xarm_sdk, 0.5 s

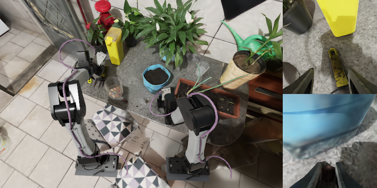R 409 -113 13, 84 17 -51, 21 -98 3, 19. L 552 290 111, 74 -14 -66, -40 -88 -26, 46. Camera -15 14 832, 46 1 -89, 4 -100 1
right.set_servo_cartesian([409.3, -113.0, 13.1, 176.2, -59.0, 15.6])
right.set_gripper_position(181)
left.set_servo_cartesian([552.2, 289.7, 110.9, -158.6, -44.6, -39.6])
left.set_gripper_position(437)

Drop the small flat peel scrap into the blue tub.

right.set_servo_cartesian([411.4, -107.4, 30.6, 179.2, -61.7, 13.5])
right.set_gripper_position(141)
left.set_servo_cartesian([556.9, 232.3, 154.9, -145.2, -28.4, -61.8])
